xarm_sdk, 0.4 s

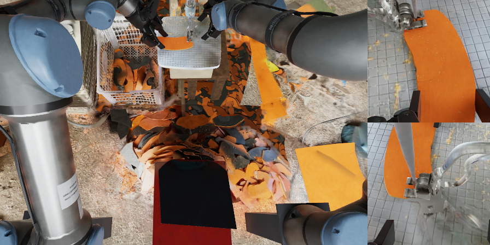R 735 -101 23, -6 59 -80, 99 12 1, 87. L 691 48 13, -12 -57 -81, -98 20 0, 53. Camera 74 -9 758, 35 -2 -94, -2 -100 1
right.set_servo_cartesian([734.8, -101.4, 22.6, 179.6, -36.6, 96.9])
right.set_gripper_position(846)
left.set_servo_cartesian([691.5, 47.6, 13.3, 179.8, -35.9, -101.5])
left.set_gripper_position(511)

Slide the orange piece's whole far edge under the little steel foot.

right.set_servo_cartesian([745.3, -102.3, 15.1, 179.8, -37.3, 96.8])
right.set_gripper_position(850)
left.set_servo_cartesian([712.5, 58.1, 13.7, 179.7, -35.4, -101.4])
left.set_gripper_position(408)
